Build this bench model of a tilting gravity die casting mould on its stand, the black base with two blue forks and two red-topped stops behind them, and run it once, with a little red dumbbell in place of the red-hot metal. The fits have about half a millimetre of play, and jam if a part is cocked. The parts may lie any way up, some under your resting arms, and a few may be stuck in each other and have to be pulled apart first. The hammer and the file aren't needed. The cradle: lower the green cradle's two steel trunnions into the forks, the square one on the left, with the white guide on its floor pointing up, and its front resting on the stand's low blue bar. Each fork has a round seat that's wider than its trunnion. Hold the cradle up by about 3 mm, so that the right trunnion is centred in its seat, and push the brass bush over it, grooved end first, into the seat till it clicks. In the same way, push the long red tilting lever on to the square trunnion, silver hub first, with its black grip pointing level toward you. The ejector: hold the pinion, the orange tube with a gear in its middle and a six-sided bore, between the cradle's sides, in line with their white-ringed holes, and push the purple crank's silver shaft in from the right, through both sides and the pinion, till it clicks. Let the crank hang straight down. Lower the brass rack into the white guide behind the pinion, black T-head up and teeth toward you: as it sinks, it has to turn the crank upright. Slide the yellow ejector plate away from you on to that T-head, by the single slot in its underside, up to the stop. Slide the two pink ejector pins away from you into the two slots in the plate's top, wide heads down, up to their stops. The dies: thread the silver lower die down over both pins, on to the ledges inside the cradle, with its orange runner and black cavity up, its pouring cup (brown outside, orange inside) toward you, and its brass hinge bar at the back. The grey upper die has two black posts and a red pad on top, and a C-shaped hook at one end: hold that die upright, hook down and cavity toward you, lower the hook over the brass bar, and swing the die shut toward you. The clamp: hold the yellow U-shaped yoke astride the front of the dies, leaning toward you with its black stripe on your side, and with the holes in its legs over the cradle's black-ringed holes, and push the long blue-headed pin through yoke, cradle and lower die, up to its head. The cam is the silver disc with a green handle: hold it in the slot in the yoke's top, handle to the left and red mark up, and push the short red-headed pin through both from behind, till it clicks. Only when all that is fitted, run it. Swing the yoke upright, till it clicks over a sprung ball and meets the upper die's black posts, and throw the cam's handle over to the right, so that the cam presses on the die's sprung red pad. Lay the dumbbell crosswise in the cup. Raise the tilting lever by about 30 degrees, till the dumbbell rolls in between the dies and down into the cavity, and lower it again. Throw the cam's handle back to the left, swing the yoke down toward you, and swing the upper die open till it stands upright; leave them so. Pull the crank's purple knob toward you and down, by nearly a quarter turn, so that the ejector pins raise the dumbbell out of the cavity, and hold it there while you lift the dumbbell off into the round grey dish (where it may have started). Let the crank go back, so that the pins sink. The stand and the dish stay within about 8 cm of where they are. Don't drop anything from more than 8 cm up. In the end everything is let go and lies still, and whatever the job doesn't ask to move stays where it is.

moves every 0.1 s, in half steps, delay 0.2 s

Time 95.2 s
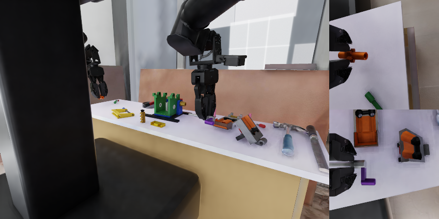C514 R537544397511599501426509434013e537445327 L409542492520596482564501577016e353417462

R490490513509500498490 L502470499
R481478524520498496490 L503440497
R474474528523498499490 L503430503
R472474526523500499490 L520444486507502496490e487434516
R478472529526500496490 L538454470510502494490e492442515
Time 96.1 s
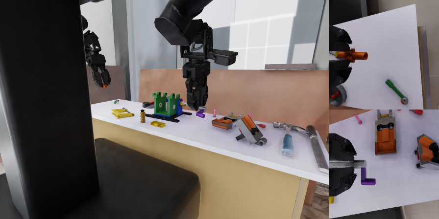C514 R531536406515595526427529438013e531442318 L417525488526596489564492577016e350400466

R472476526523500499490e463488469 L559494458511498488490
R478474527523500496490 L563496460514500488490
R475474526521498497490 L562498455511500488490e494552447
R475474526523498499490 L562498455511500488490e497556444
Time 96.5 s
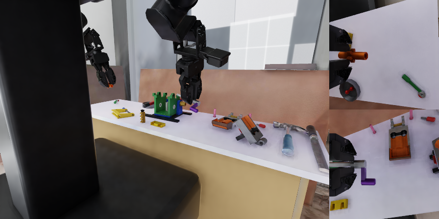C514 R526530412517589542428540443013e525440312 L428524480532595498563480575016e347407457

R476474528524500498490 L563498457512498487490
R477476525521500497490 L563498457512500487490
R474476525521500497490 L562500455511500488490
R475474526524500498490 L562498455512500490490
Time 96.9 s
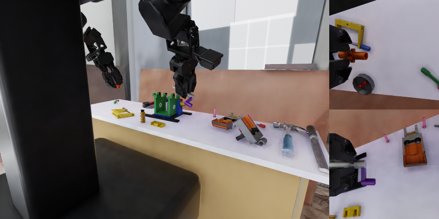C514 R521525418518580556430551450013e521437308 L440524472540591507561468573016e347417447

R475478524523500499490 L562498455511500488490
R478478524521500497490 L563498454511500488490
R478476527521500497490 L562498455512500490490
R474478525521498497490 L562500455511500488490
